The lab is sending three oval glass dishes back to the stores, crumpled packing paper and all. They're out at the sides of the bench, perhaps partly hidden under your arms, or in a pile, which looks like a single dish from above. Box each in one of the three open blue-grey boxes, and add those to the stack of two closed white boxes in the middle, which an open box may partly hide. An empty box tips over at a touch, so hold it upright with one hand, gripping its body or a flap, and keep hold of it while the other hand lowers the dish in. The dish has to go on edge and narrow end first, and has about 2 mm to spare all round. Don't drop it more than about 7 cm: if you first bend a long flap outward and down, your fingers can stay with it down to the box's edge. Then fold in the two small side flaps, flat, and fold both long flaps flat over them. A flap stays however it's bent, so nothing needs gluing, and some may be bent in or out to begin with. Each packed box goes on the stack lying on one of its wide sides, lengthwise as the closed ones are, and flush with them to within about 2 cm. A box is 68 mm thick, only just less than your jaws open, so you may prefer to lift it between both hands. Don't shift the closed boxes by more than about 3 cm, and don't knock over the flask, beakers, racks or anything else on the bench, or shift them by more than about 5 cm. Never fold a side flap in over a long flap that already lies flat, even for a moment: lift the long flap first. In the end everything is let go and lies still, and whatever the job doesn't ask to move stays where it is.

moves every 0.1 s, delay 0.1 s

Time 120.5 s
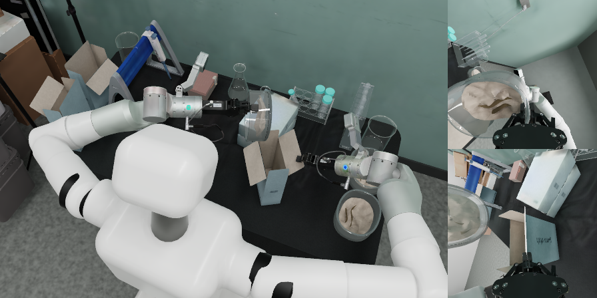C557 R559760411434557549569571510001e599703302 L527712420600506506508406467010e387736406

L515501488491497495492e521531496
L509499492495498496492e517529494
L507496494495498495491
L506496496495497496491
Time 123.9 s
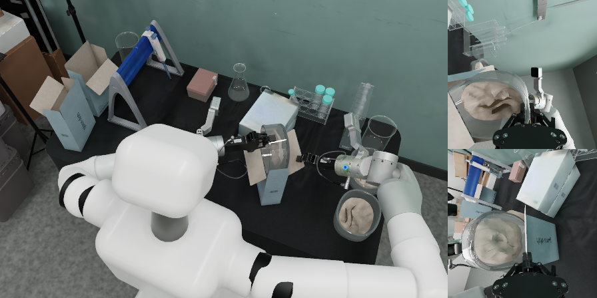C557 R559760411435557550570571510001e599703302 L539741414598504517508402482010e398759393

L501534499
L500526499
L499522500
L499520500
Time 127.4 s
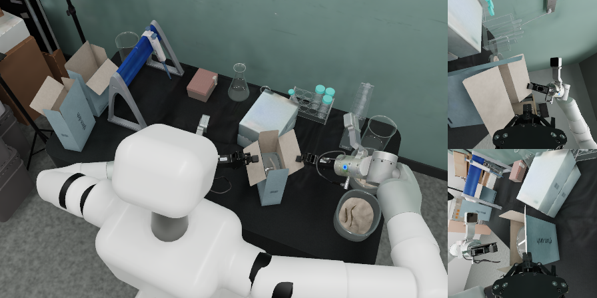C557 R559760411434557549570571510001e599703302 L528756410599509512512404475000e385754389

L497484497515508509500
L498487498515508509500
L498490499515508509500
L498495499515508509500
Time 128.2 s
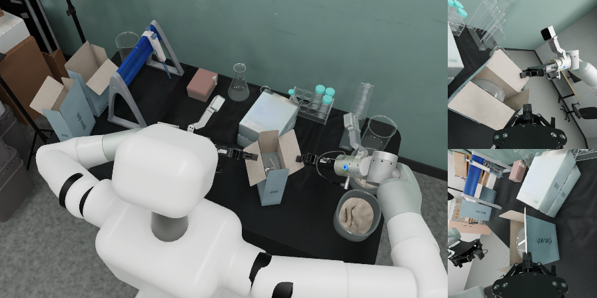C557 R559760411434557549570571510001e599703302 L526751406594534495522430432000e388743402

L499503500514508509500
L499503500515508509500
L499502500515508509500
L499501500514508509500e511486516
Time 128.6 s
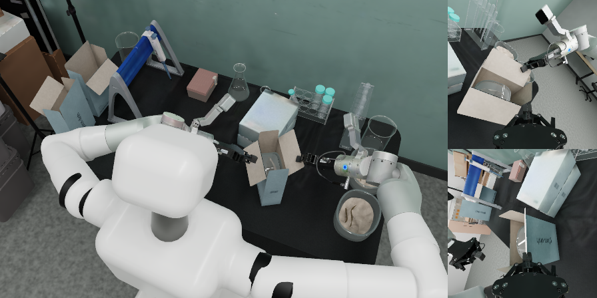C557 R559760411434557549570571510001e599703302 L526752405589545492520446418000e391739407

L499501500514507508500e512485515
L499502501515507509500
L499502500515508509500
L500501499515508508500
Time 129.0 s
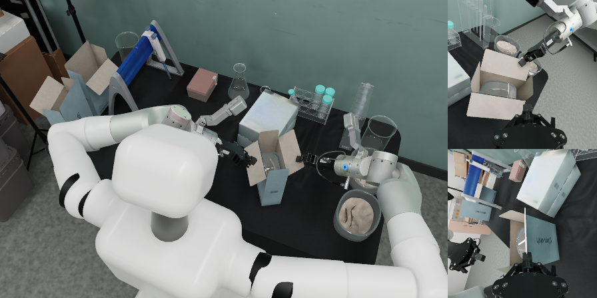C557 R559760411434557549570571510001e599703302 L525752404581558492515466407000e396734413

L499502500514508509500
L500501500514508509500e515476516
L500500501515508508500e514471516
L499502501515508509500
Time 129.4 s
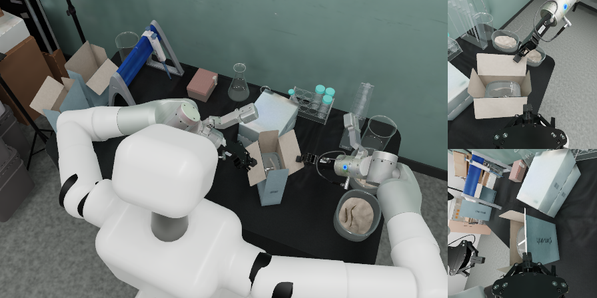C557 R559760411434557549569571510001e599703302 L525753403573569495506487401000e403727418

L499502500515508509500
L500500501509504505500e509480508
L501499502e501486504
L499501505
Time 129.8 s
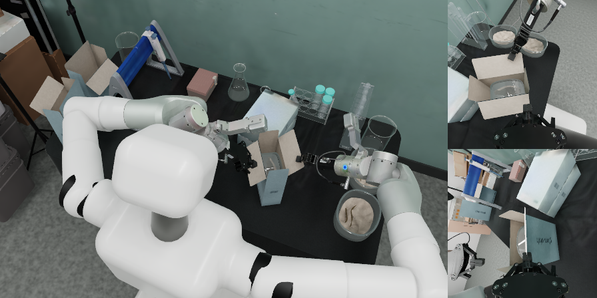C557 R559760411434557549569571510001e599703302 L525753402567574499499500400000e407721421

L499502504
L499502504
L499502504
L499501503
L499500502
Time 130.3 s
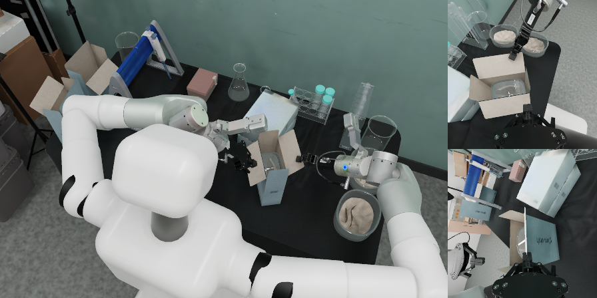C557 R559760411434557549569571510001e599703302 L525753402567574499499500400000e407720422

hold
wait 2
L506509489
L511518478
L513522468e518500504
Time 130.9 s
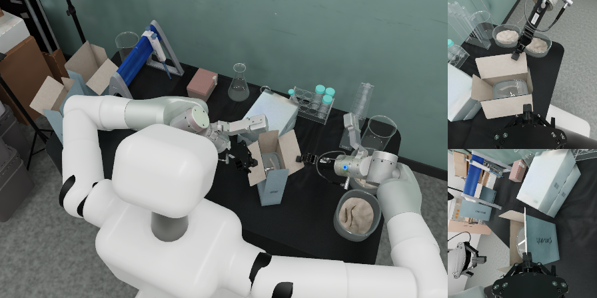C557 R559760411434557549569571510001e599703302 L527756400567574502501501400000e410720422

L522517478e526494506
L530510490
L522504497
L518501504
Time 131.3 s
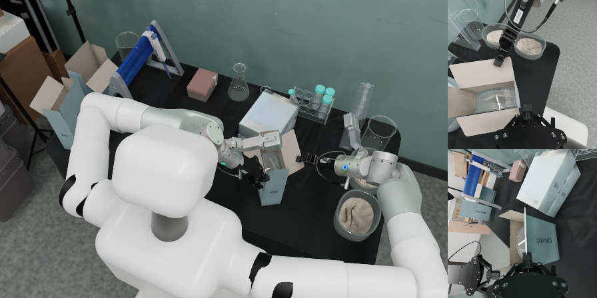C557 R559760411434557549569571510001e599703302 L536761395567575500499500400000e420719424

L521499512e516487503
L514499519e506483503
L503499525
L497506526
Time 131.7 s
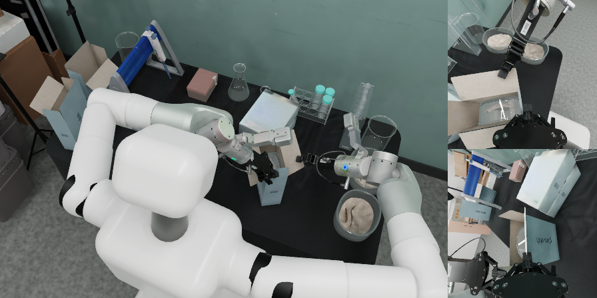C557 R559760411434557549569571510001e599703302 L541761402567574499499500400000e422717425

L496513524
L497515515
L498515508e496496500
L487499505e485488500
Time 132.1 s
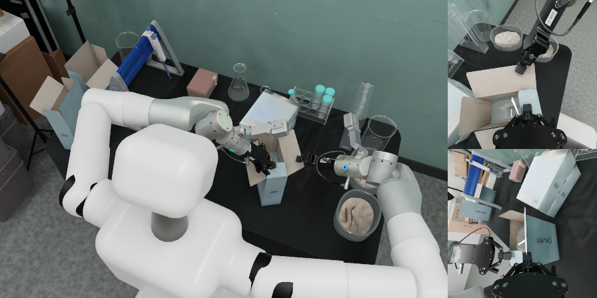C557 R559760411434557549569571510001e599703302 L540766407567574499499500400000e417716424

L474482509500499500500
L476482520500497498500
L483490530501496496500
L487496529501496497500
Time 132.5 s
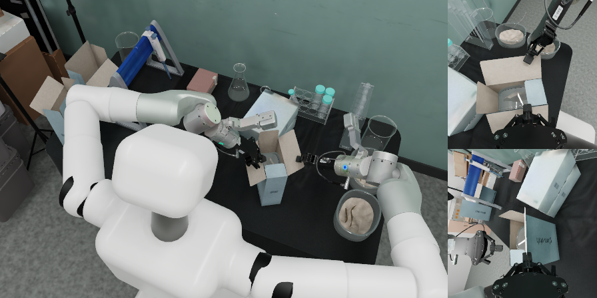C557 R559760411434557549569571510001e599703302 L531761415568573502502500400000e409712423

L489499529500496497500
L490500532500495497500
L488501534500495497500e484495495
L490501534500495497500e486495496
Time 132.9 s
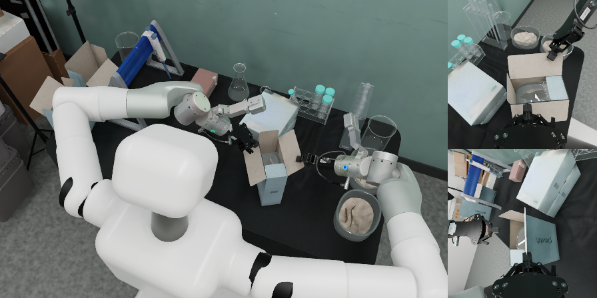C557 R559760411434557549569571510001e599703302 L526761429572569507509500400000e402711421

L491501537500495497500
L495500528500496497500
L511501517
L527501508
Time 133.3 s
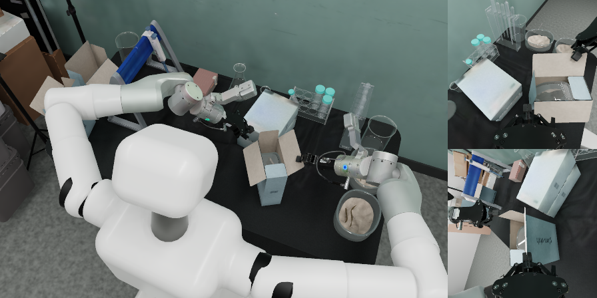C557 R559760411434557549569571510001e599703302 L526761439573567511514500401000e401711421

L530500497
L525499489
L516499480
L509501475
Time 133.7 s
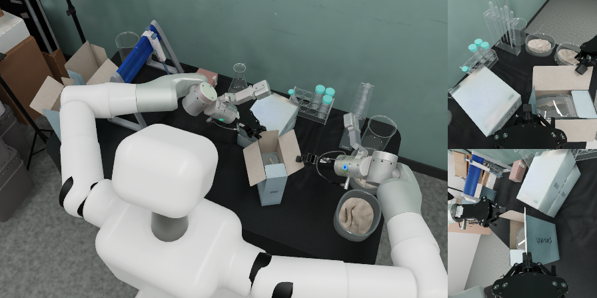C557 R559760411434557549569571510001e599703302 L536761437573567511515501401000e409712423

L505508474
L504513475
L503514483
L502514488
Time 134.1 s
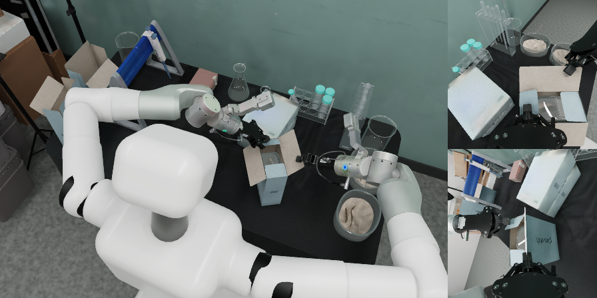C557 R559760411434557549569571510001e599703302 L537765429573567511514501401000e408714423

L488496489
L475479485
L482481492
L495491498
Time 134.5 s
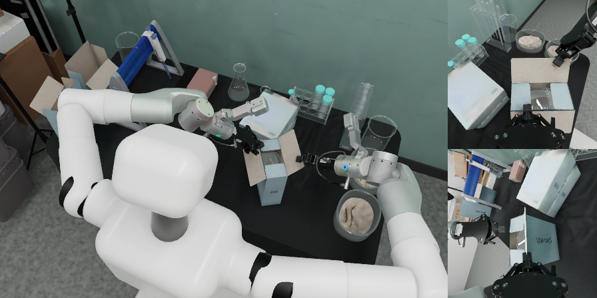C557 R559760411434557549569571510001e599703302 L531761425573567510514500401000e404714421

hold
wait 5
L487502494501500492500
L474505488502500485500
L475510488500500490500
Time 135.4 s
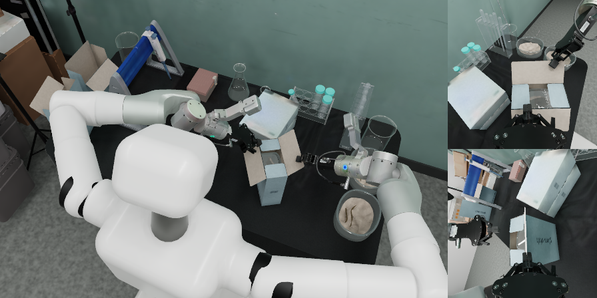C557 R559760411434557549569571510001e599703302 L527760423581557512514502401000e396715418

L475512487499500490500
L472508486501500485500
L475513488499499491500
L482521491499499491500
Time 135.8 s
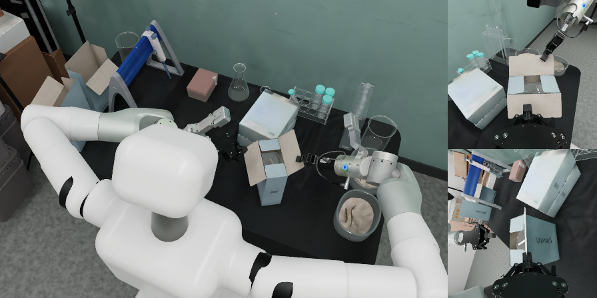C557 R559760411434557549569571510001e599703302 L517763419591540513514501401000e381719409

L486524492502500485500
L488540493500500487500
L495545497499500489500
L499535498499500492500
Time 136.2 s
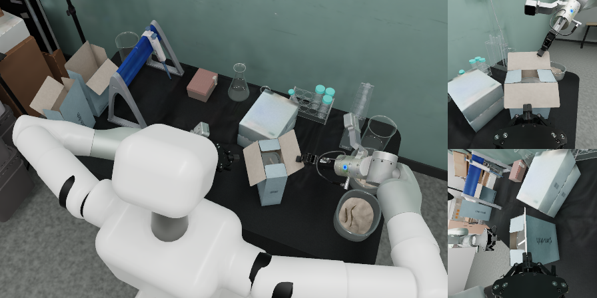C557 R559760411434557549569571510001e599703302 L514772418597522514514501401000e380724406

L506531498499500494500
L515529500500500493500
L525521501500500497500
L531510502
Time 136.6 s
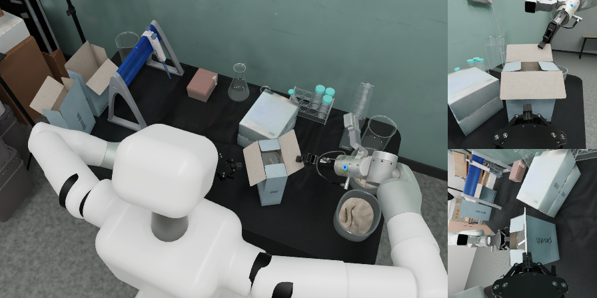C557 R559760411434557549569571510001e599703302 L519783418598515514514500401000e385732407

L519490501
L504479501
L494475500
L491474500
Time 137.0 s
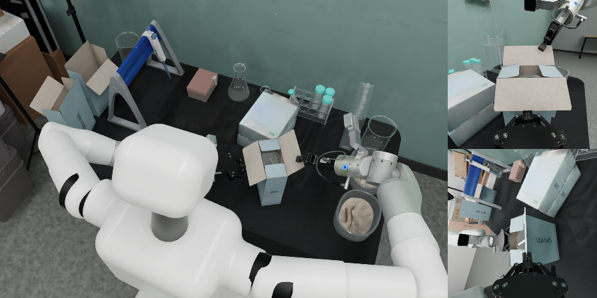C557 R559760411434557549569571510001e599703302 L523778418598515514514500401000e388732409

L492472500
L495470499
L500469500
L504470500500500501500
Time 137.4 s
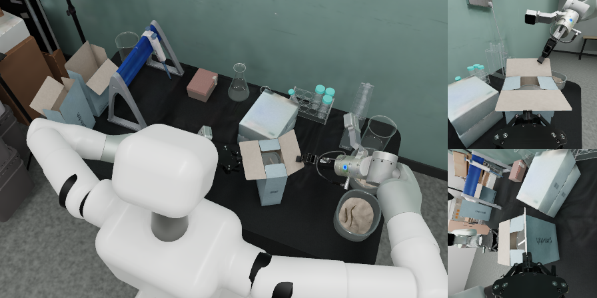C557 R559760411434557549569571510001e599703302 L521766418598516514514499401000e384726409

L511472501500501505500
L517473502500501507500
L524477503500500508500
L528482502500501509500
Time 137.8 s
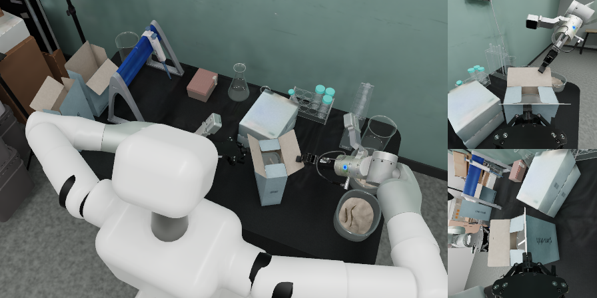C557 R559760411434557549570571510001e599703302 L528758419595529514515499401000e389723413

L530489501499501509500
L530495504500500510500
L529504503500501510500
L528509503499501510500
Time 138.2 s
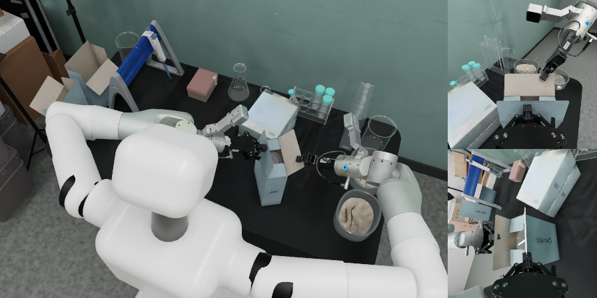C557 R559760411434557549570571510001e599703302 L539759420589544512514499401000e401721419

L521515503499500510500e533494512
L516517502499501509500e528494509
L508517501500501506500
L503514501
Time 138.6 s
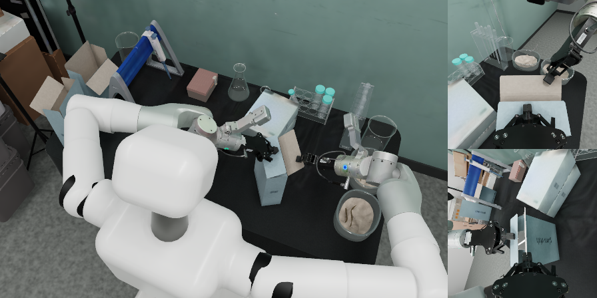C557 R559760411434557549570571510001e599703302 L544764421584552511514500401000e408720422

L487498502
L472483503
L466472506
L466470507
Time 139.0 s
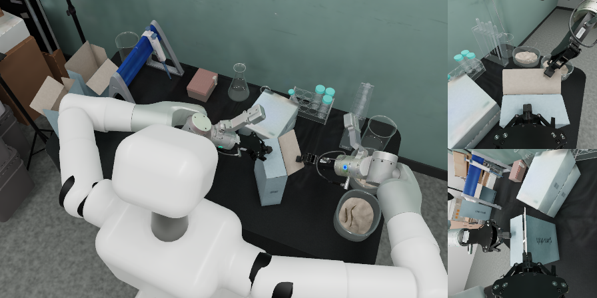C557 R559760411434557549570571510001e599703302 L533759422584553511513500401000e402717420

L480482504
L494493503
hold
hold
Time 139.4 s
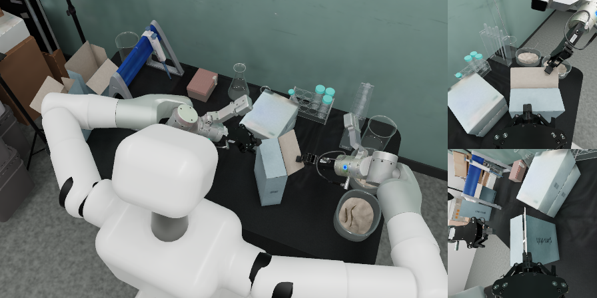C557 R558760411435558549570571510001e599702302 L529755423584553511513500401000e393713417

hold
R495498500500499497500 L490491504
R490496500501499494500 L479481509
R487494499501499493500 L476477514
R486495500502495491500 L477479513501503501500
R485494501503491488500 L477482511500507503500
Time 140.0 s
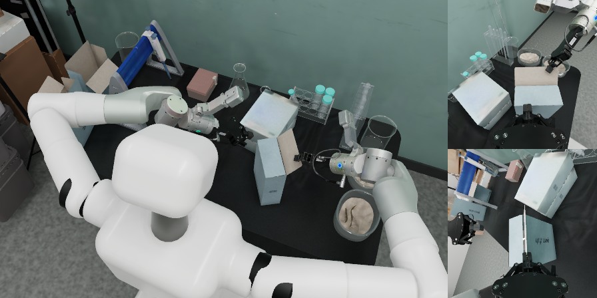C557 R557759412441563550577563512001e599701302 L521749425584554508510499400000e388710415

R483494502503489487500 L483488513501510504500
R483495502503489488500 L489494511502513504500
R483495502503489488500 L491498508501514505500
R483495502503489488500 L492500507501515505500
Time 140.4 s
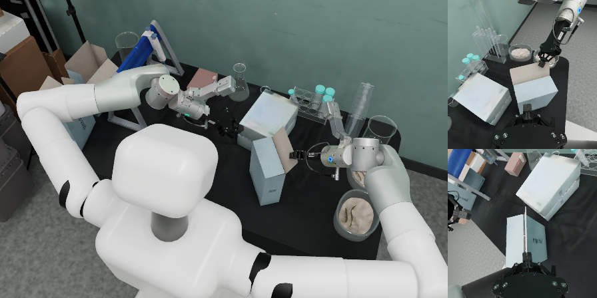C557 R553758414449573545586543527001e599699306 L515746428579560490487500401000e387705414

R483496501504489488500 L493500507501516505500
R483496500505489488500 L493500507500515505500
R482496500505489488500 L497499506500508503500
R482497500505489489500 L500500505
